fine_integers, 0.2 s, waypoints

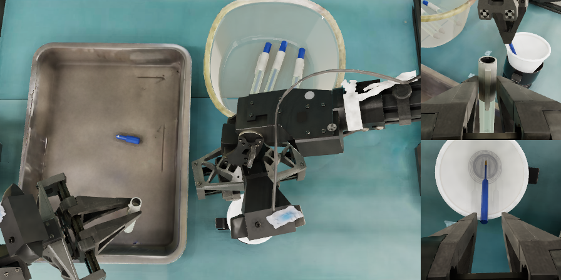R -53 -59 112, -26 -4 -96, -20 98 1, 21. L -86 106 176, 41 -85 -34, -88 -46 11, 14. Camera -157 -4 812, 26 0 -97, 1 -100 0
-5292,-5871,11186,2872,-28611,212,2112,-8607,10602,17582,18671,-10331,12247,1376

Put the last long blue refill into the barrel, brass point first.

-5385,-6472,10665,2891,-28591,474,2192,-8634,10615,17639,18704,-10460,12232,0
